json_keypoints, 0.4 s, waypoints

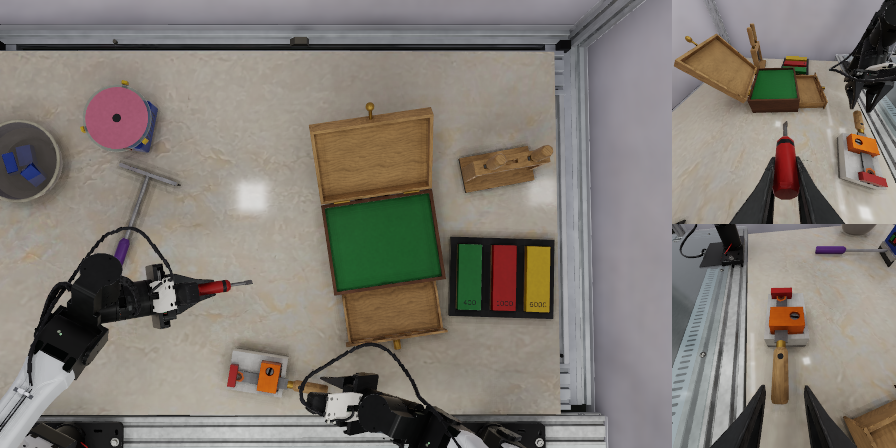R 106 -83 71, 13 78 -61, 99 -16 0, 39. L 297 111 179, 13 -89 -44, -99 -14 0, 19. Camera 355 -94 1230, 5 -1 -100, 0 -100 1
{"right": {"points": [91.0, -177.2, 144.0, 77.0, -78.5, 70.9, 135.2, -88.1, 70.7]}, "left": {"points": [281.1, 217.7, 231.8, 277.1, 108.2, 179.0, 316.1, 113.9, 179.0]}}

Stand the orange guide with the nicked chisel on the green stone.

{"right": {"points": [89.2, -156.0, 124.2, 75.3, -56.2, 52.4, 134.6, -65.9, 52.6]}, "left": {"points": [280.9, 217.9, 231.4, 286.7, 110.1, 178.0, 306.5, 113.0, 178.0]}}
